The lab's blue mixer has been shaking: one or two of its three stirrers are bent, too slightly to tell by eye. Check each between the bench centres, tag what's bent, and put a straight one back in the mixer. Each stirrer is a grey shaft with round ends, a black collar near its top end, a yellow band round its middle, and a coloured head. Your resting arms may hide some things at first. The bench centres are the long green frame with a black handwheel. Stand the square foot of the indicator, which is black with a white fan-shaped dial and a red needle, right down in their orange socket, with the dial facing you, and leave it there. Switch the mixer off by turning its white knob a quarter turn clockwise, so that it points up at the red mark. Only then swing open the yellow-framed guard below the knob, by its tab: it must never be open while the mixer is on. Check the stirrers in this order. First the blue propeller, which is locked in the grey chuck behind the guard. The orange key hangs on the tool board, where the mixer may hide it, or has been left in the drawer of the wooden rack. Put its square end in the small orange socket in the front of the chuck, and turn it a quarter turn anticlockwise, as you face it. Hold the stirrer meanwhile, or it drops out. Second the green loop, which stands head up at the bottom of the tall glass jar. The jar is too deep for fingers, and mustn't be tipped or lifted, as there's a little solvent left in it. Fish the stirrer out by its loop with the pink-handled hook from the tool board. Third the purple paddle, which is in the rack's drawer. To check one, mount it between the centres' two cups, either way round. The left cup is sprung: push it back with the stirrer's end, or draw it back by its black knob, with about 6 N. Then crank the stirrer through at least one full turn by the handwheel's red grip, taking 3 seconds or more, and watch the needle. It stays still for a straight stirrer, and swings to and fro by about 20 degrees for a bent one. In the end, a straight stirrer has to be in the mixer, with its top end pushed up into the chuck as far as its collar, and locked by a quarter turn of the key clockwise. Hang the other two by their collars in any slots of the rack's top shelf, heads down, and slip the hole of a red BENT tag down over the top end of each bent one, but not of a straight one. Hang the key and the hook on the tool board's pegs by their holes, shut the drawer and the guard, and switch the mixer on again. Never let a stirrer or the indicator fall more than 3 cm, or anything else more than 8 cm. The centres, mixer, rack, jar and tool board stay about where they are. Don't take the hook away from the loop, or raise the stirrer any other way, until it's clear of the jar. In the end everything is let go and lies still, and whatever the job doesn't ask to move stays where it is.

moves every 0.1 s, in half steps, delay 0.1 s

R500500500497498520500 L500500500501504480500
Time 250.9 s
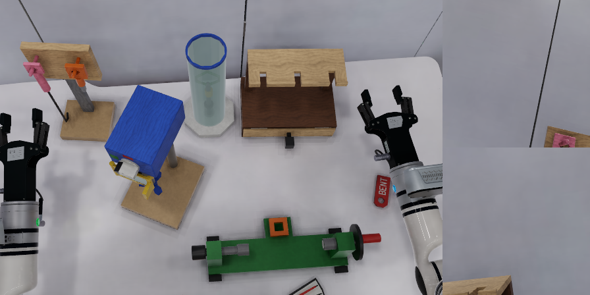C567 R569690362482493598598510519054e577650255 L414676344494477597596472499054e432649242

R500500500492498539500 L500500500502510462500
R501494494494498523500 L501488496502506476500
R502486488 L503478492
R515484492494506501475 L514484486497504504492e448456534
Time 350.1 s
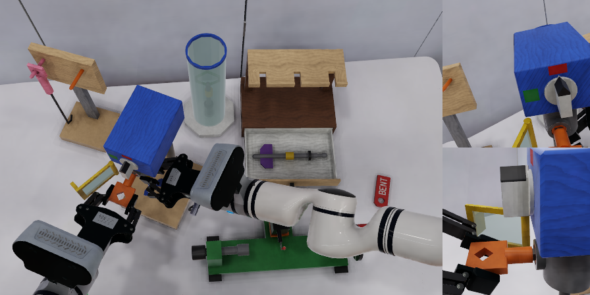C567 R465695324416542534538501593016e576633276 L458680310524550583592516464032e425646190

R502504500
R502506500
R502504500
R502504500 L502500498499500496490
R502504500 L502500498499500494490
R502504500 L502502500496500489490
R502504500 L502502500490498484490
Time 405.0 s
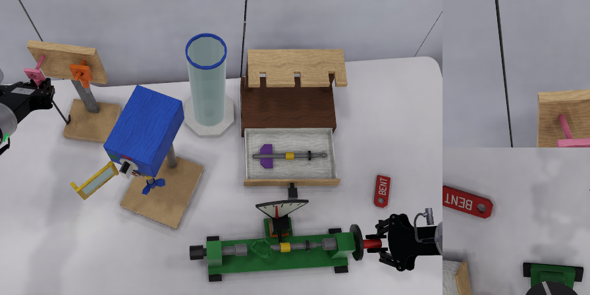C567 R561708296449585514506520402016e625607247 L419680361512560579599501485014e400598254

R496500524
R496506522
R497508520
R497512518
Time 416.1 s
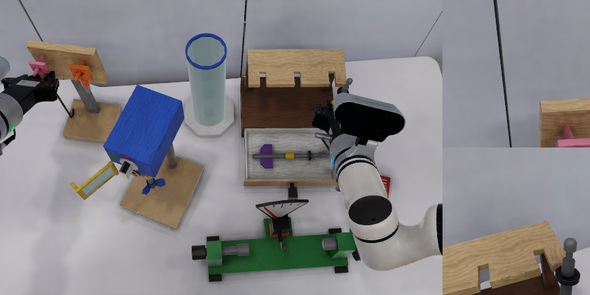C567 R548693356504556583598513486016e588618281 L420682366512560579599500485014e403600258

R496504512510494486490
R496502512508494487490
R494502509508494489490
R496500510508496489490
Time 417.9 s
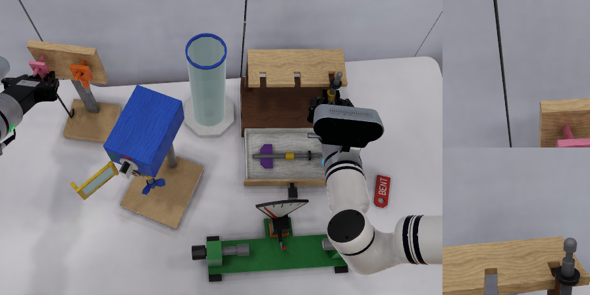C567 R547695363507543590600500493016e581625280 L420682366512560579599500485014e403600258

R498498510
R500498510
R500500514
R500500514
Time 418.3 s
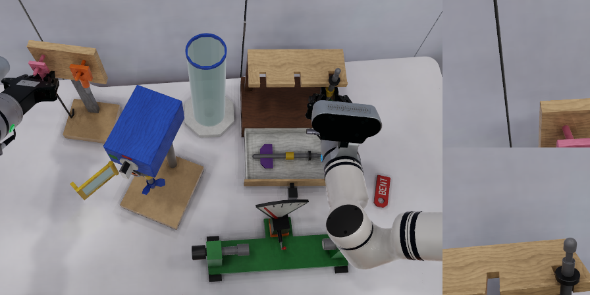C567 R547695365506543590600500493016e581625280 L420682366512560579599500485014e403600258

R500502514
R500504514
R500502512
R499504506
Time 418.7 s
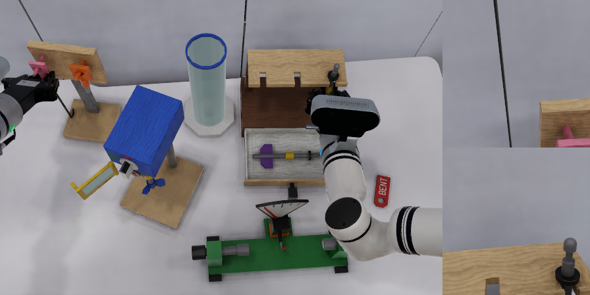C567 R547695367506543590600499493016e579625280 L420682366512560579599500485014e403600258

R499508504
R500506502
hold
hold
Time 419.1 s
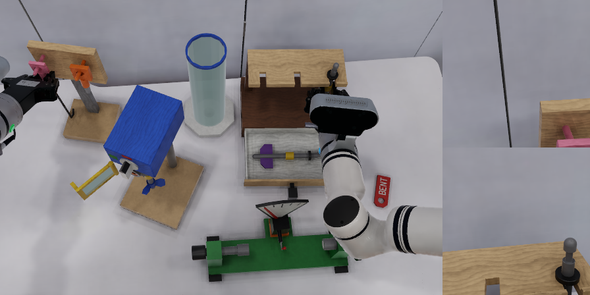C567 R547696368506542590600500493016e578626280 L420682366512560579599500485014e403600258

hold
R500502500500500502514 L500500500498500500517
R500502500500500502513 L500500500498500500517
R502500500500500500510 L500498502500500500513
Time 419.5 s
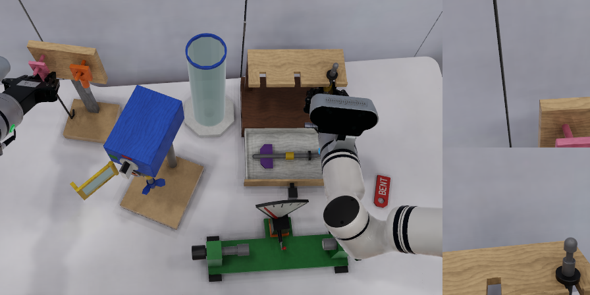C567 R546696368506542590600500493022e579626280 L420682365512560579599500484021e404600258

L496498501
L494500499
L496502499
hold
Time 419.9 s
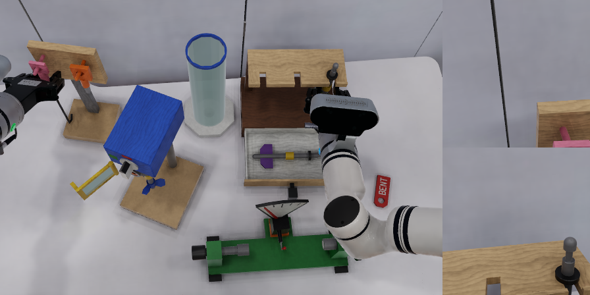C567 R547696368506542590600500493027e579626280 L421682366512560579599500484029e404599258

R500494490
R500490478
R498486463497502504500 L496484477
R498484453497504506500 L493468456
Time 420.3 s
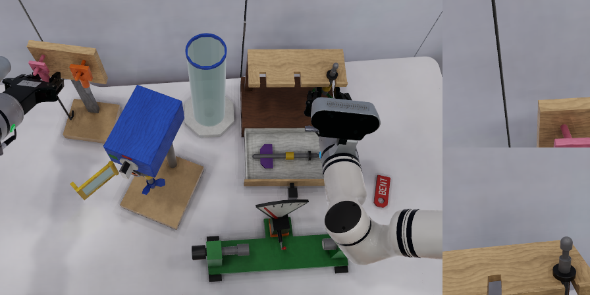C567 R546695365506543590600501493027e580625280 L421682365512560579599500484029e403599257

R496492465492510513494 L491492442500508510493
R497504479487514520494 L492520438501514520493
R498504489491510517500 L496530449497510516495
R494504489489512518500 L499516471493516515500
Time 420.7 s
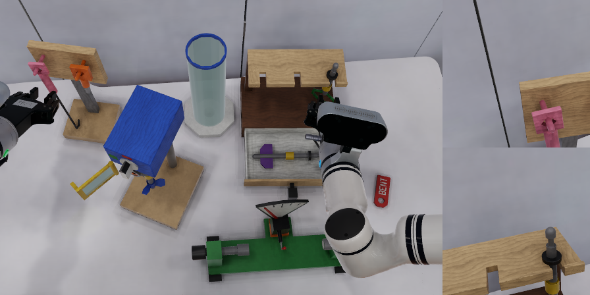C567 R546694359508549587598510486022e583624280 L421681354513561578597508478024e398596251

R492510485484516526500 L501504484491526519500
R491510482483516528500 L507492493491530519500
R493510483485518528500 L509488497491530519500
R493512483483518528500 L509488497491532521500
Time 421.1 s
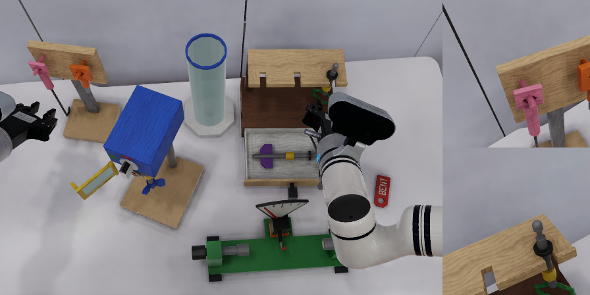C567 R544696356508559581593526473022e584623280 L421684349517569570590517461023e399590253

R493514483483518528500 L510486500491532521500
R493512483483518528500 L511488498491532519500
R493512481481518527500 L512488498491532519500
R493512481484520526500 L509494493489532518500
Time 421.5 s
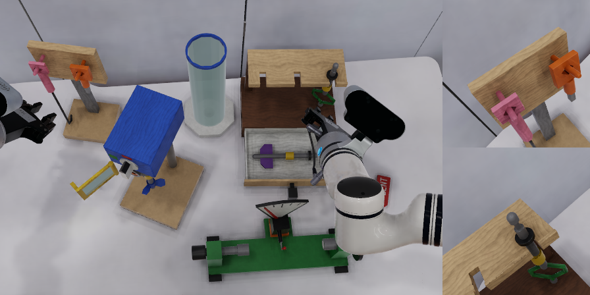C567 R543698352505570572581539457022e586622280 L421683348521577560576526441023e404584258

R495512481484522524500 L515494494489534518500
R493514481482524523500 L514496490489534518500
R495512483482524523500 L516496488489534518500
R493512483482524521500 L514496486489532518500
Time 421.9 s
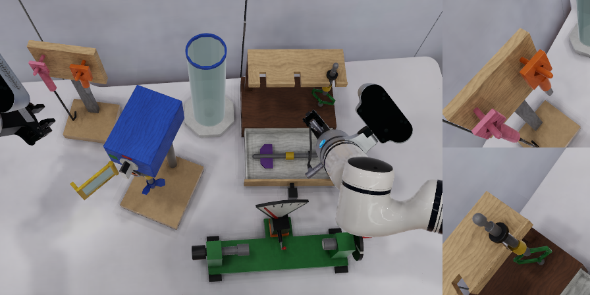C567 R542700349503578562565546439022e587622280 L422682346522585548557529423023e408582262

R493510483483526519500 L517494485491532519500
R493510483481526517500 L517492481491534517500
R489510482481526517500 L518490479491534517500
R489510482481528517500e484512499 L516490476491534517500
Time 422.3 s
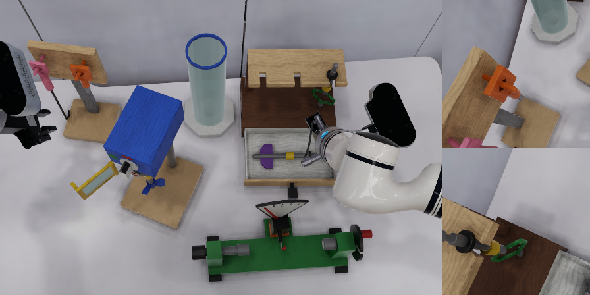C567 R541703345502586550545544422022e586622280 L424681342521590537533529410023e413580265

R489512482481526517500e484512499 L518488475491536515500
R489516478481526517500 L519488473491534515500
R489512480481528517500 L519488471491534515500e525476508
R487508482481526517500 L521486469492536513500
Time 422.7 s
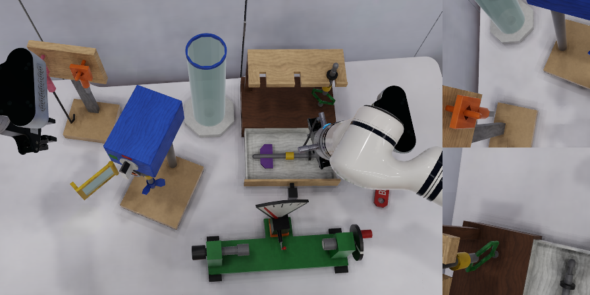C567 R540705342500592538522537410022e583623280 L427679336518595527507526404023e417577267

R489510482481526517500 L527484470492536511500
R490508486486520514500 L521486469492536513500
R491504490490512509500 L517486468492536511500
R493502495495506505500 L519484469492536509500
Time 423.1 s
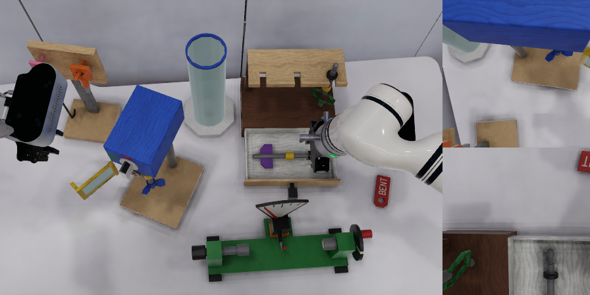C567 R538707339495596528503528404022e582623281 L431676330515597517479520404023e421573268

R494500497 L520484467490536509500
R496500499 L519484469490536509500
R496500499 L519486469491536507500
R496500499 L519486469489536506500
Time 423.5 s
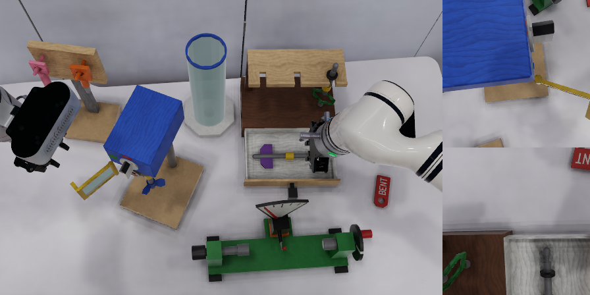C567 R538707339494596527501527404022e581623281 L434673323512599507454512412023e423570268

R496498499 L517486472491532507500
L513492482493522503500
L511494484494518501500
L509494485495518503500
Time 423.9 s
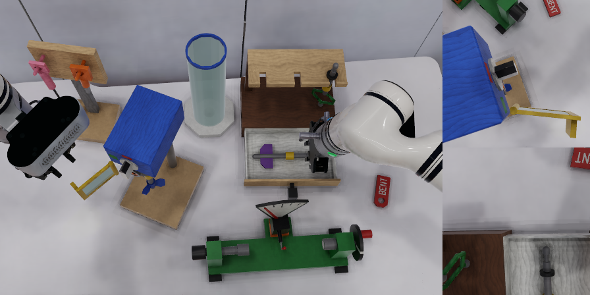C567 R538707339494596526501526404022e581623281 L437671318510600499437506422023e426570269

L510494486495516503500
L510494486495516503500
L508496489496512501500
L508496489496512501500
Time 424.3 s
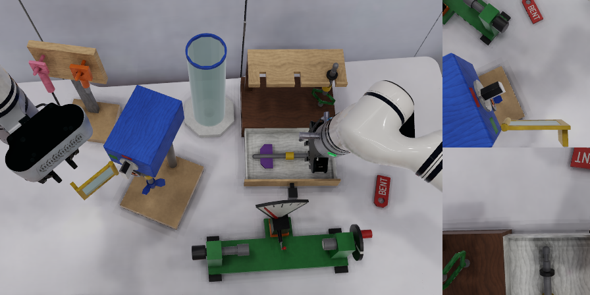C567 R538707339494596526501526404022e581623281 L438670316508600496429502429023e428569270

L508496487496514501500
L506496491498510502500
L503498496
hold
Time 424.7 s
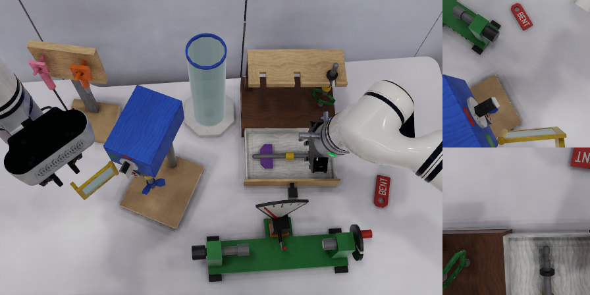C567 R538707339494596526501527404022e581623281 L439669314507600493425501434023e428569270

hold
hold
hold
hold
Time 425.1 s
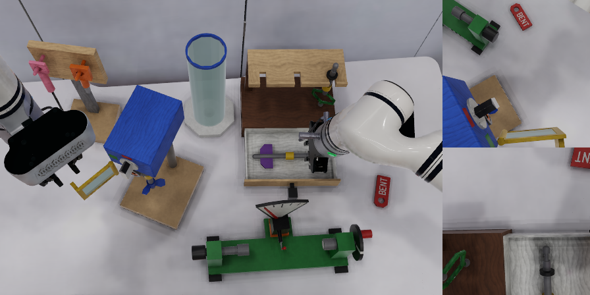C567 R538707339494596526501527404022e581623281 L439669314506600493425500434023e429569270

hold
hold
hold
hold
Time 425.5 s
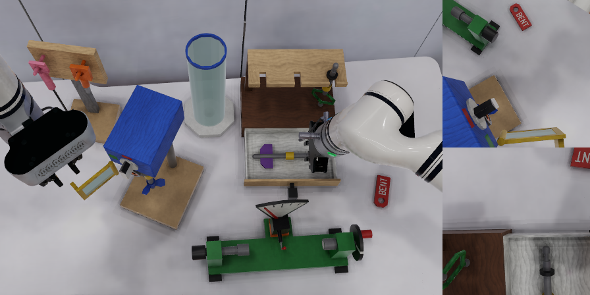C567 R538707339494596526501527404022e581623281 L439669314506600493425500434023e429569270

hold
hold
hold
hold
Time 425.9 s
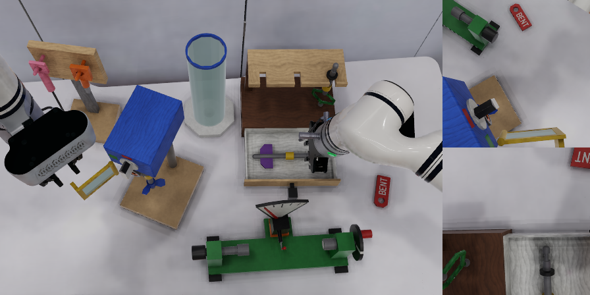C567 R538707339494596526501527404022e581623281 L439669314506600493424500434023e429569270

hold
hold
hold
hold
hold
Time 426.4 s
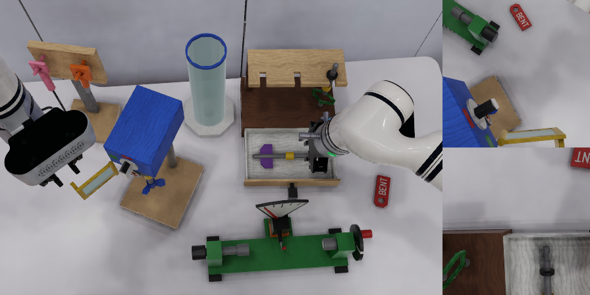C567 R538707339494596526501527404022e581623281 L439669314506600493424500434023e429569270

hold
hold
hold
hold
hold
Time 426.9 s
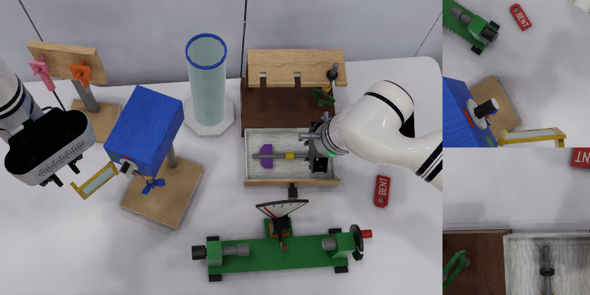C567 R538707339494596526501527404022e581623281 L439669314506600493424500434023e429569270

hold
R499512504 L500512498
R499524506 L501524496
R496546512500500498500 L501544492
R495562515 L502560490
R491564515 L500550490
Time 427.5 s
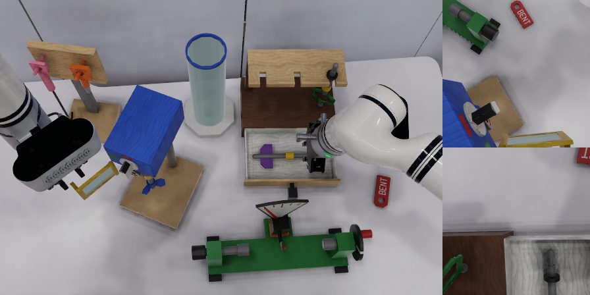C567 R538713341495596527501527404022e578625280 L440674314506600494424501435023e428571271

R492560513500500498500 L499532494
R493540507500500498490 L498514498500498500483
R493522503500498500490 L496506497500498500483
R497514504500498500494 L496504497500500500492
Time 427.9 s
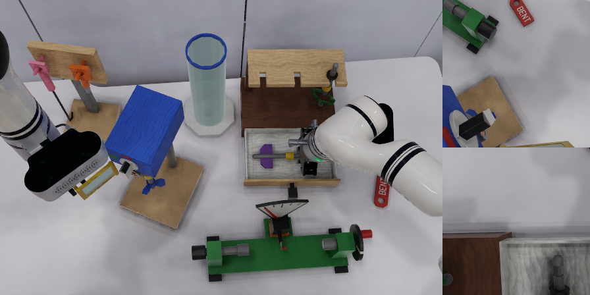C567 R537723343495596527501527404016e571628280 L440680313506600493424500435011e428573272

R500512502
R498506502 L505500493496484497500
L510500486495468495500
R500502500500500500487 L515502480495462493506
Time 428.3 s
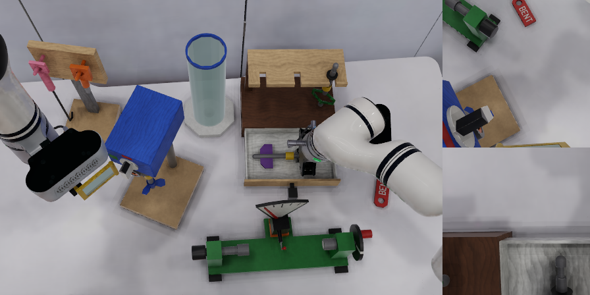C567 R537725344495596527501527404013e569628280 L440680312507599492429499429006e428573272

R500502500500500500487 L515500482495462491500
R502502500500500500491 L517500485495464491500
R502502500500500500491 L519500485497462491500
R500492498500502500491 L518500487497462491500
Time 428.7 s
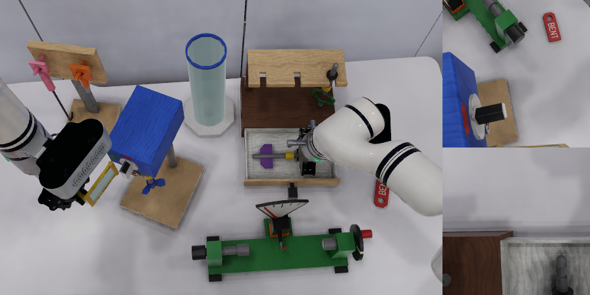C567 R536725344495596527502527404009e569628280 L443680308514599492452499412006e425571270

R500482498 L518500489497464491500
R504478503 L520500489499464492500
R508478503 L522500491500462490500
R506486501 L521500493500462490500
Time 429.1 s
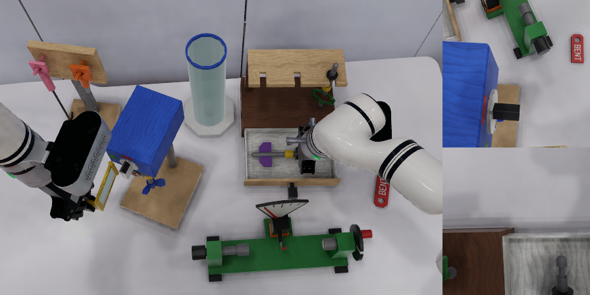C567 R536721343495596527501527404010e570627280 L447680305521598495477500403006e423568267

R504496501 L521500495499462492500e498478488
R506500501 L521498497501464492500e502478488
L522498500501464492500
L522498500501462492500
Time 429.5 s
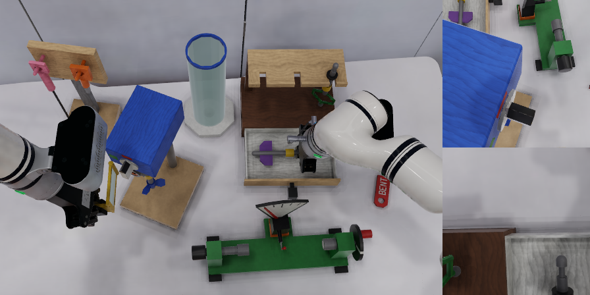C567 R536720344495596527501527404010e571627281 L452680304528596501504500400006e422565265

L522498502503462492500
L522498504503464492500
L521498506503464492500
L521498506505464493500
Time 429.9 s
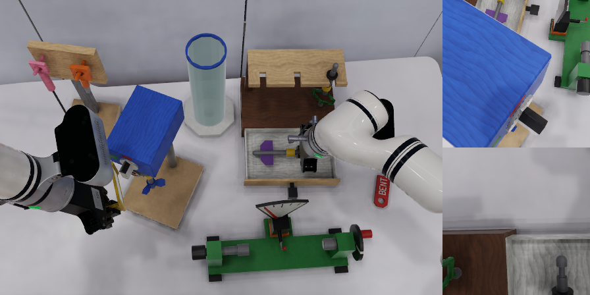C567 R536720344495596527501527404010e571627281 L456680304532594510532500405006e421562262

L521496508505464493500
L519496509505462493500
L521496509505462493500
L518498511505464493500
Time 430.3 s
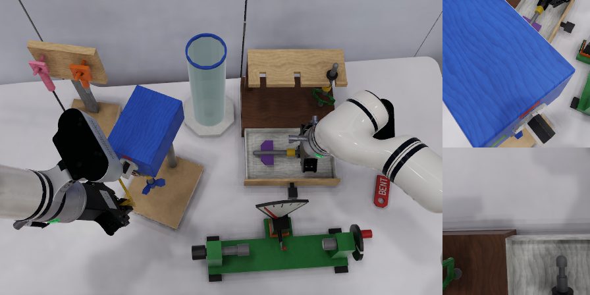C567 R536720344495596527501527404010e571627281 L461680305532592522556500417006e422559261

L518498513507464495500
L518498515507462495500
L518498515507464495500
L516498515507466497500
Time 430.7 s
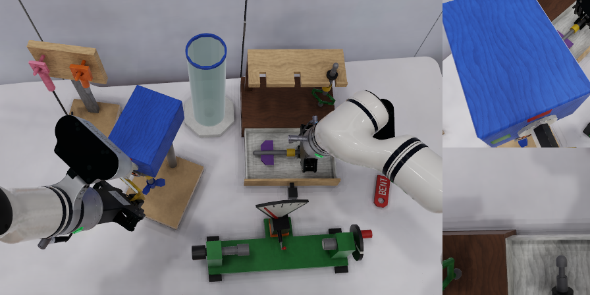C567 R536720344495596527501527404010e571627281 L464680307529590534577500436006e425558262

L512498514507472497500
L510498512504478499500e513506510
L508500511504478499500
L508500513505474497500
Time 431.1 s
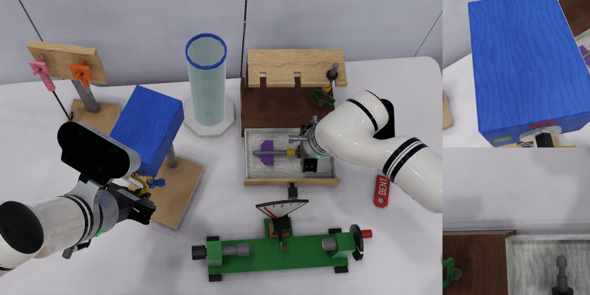C567 R536720344495596527501527404010e571627281 L467680310523588542588500452006e429558264

L506500513507474497500
L503500509504486501500
Le515498505
hold
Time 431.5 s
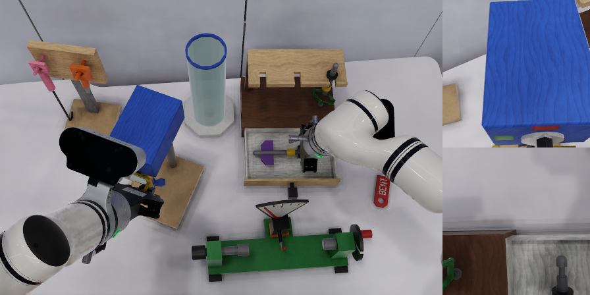C567 R536720344495596527501527404010e571627281 L468680311518586547593500464007e431560266

hold
hold
hold
R499478496 L500500502500500500516
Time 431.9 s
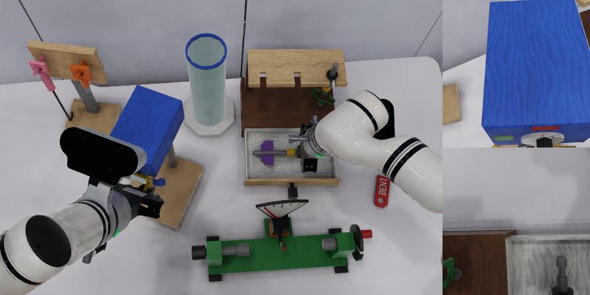C567 R536720344495596527501527404010e572627281 L468680311518586547593500464007e432559266

R499456492 L500500502500500500516
R501444480498498498491 L495486493500500500511
R506442466497500495491 L493470483
R502440462497500495491 L491462478
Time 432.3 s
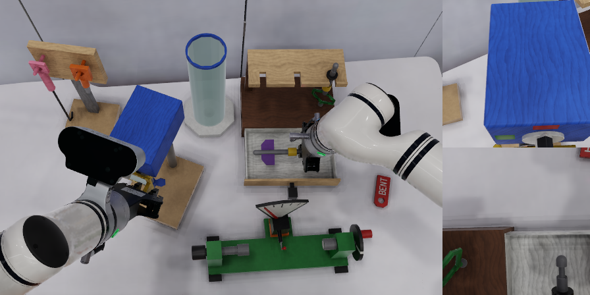C567 R536711340496597526501526403010e576624281 L467678310518586547593501464021e432558265

R502462478 L496474489
R502464476498498498491 L491494490503508496509
R500450464496500497491 L485508483503516494509
R501440460 L471516477501516494506
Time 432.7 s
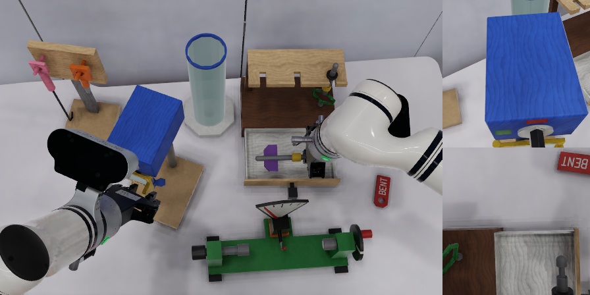C567 R536702333498597524502524403010e580621282 L467674308521585548591500459026e428555261

R502462478498500498491 L478510484499510496500
R500464474499498496491e502494502 L478514486501508494500
R499454459 L482516489505516493500
R498448453498496498491 L468526483503514494500
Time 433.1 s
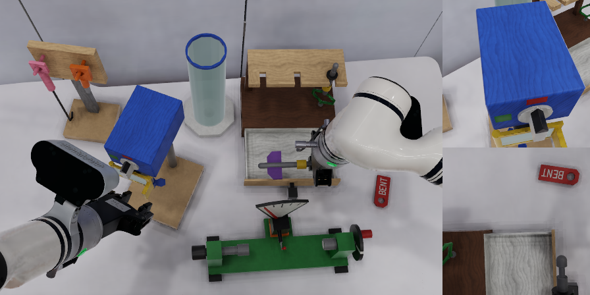C567 R537693326500598522502522402010e582619283 L465676305531583546586497448030e415561257

R503458446499496496491 L472518487507508493500
R502466439499496496491 L476512488511504492500
R500470437498494498491 L474510486513500492500
R502486436501494496491 L478504486518494489500
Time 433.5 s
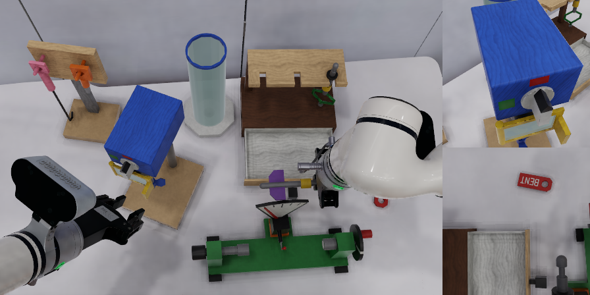C567 R537685314502598521505521402010e584617283 L462678304539577550581497441030e402571249

R501502429501494496491 L484496489522490487500
R499508445500494498491 L484502485514490490500
R496532463500496498491 L490500486514492490500
R493556468499498496491 L493492495522492487500
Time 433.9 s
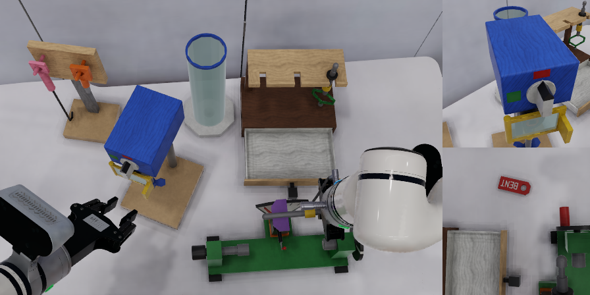C567 R537685303504598522509522403010e584620282 L460676303543565563583499444030e392582237

R488550472 L493496491518492489500e475566431
R487552480 L490500488516492490500e483562432
R490562486500500498491 L491498490516490490500
R490562486 L493498491516492490500
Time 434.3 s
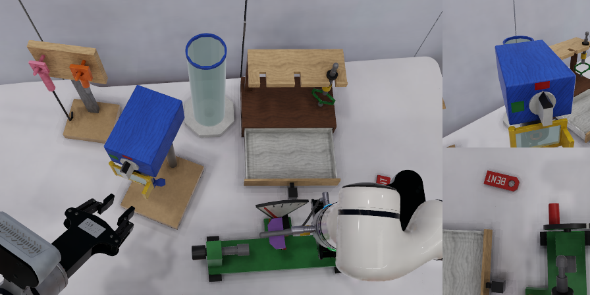C567 R536696299506597522510521403010e583625279 L459673303544551574585501448030e388594225

R489544490 L497496495511494492500
R493536491498502500491 L495496495515494492500
R493532491 L496488499520492489500
R493528491 L495492495520494491500e510550451
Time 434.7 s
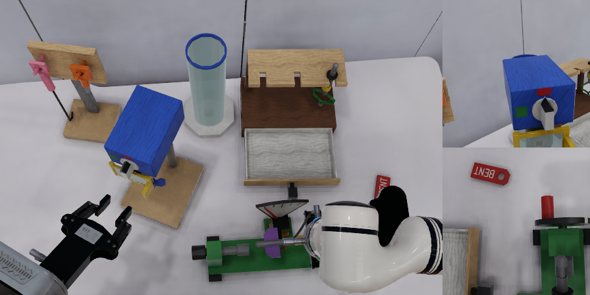C567 R535705297507597521510521403010e582630276 L459671303544539581588502452030e387603217

R495516495 L498496498511496494500e507530469
R496506497 L496494497515494492500
L496484499524492488500
L499490496518494491500
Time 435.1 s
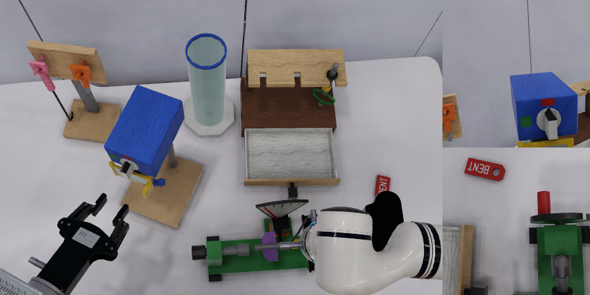C567 R535708296507598521510520403010e581631276 L458669303543525587590502456030e389611211

L498488498518494491500
L496486499522492487500
L498490498520492489500
L500490498516494490500
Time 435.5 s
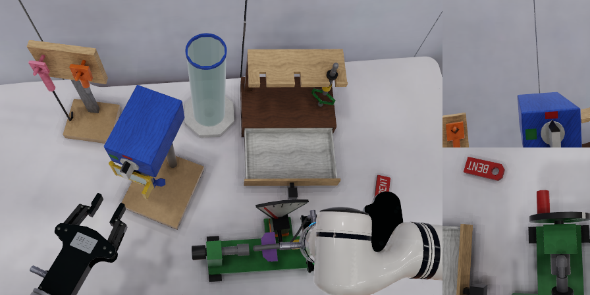C567 R535708296507598521510520403010e581632276 L457666303540509591592501460030e393620208

L498490498513496492500
L498496498509498497500
hold
hold
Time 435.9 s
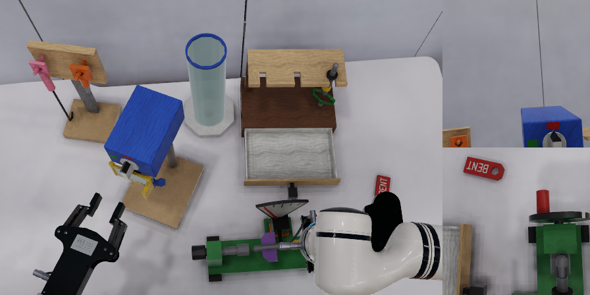C567 R534708296507598521510520403010e581632276 L457665303538500593593501462030e396625208

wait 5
R496504501 L503500509
R492506501 L508500515
R480506499 L515500535
R472504499 L522500550
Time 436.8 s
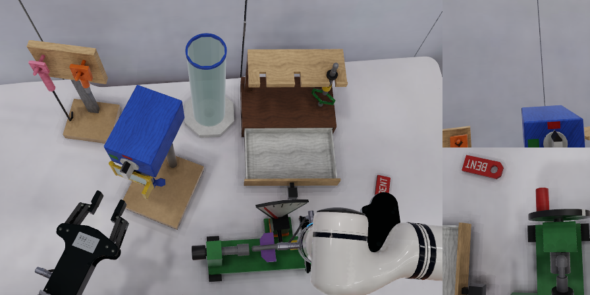C567 R534709296507598521509520402010e580632276 L458665304537500593593501463030e396626209

R468502499 L524498551
R470500497 L521498542
R472498497 L515498531
R480506499500498512491 L511500522
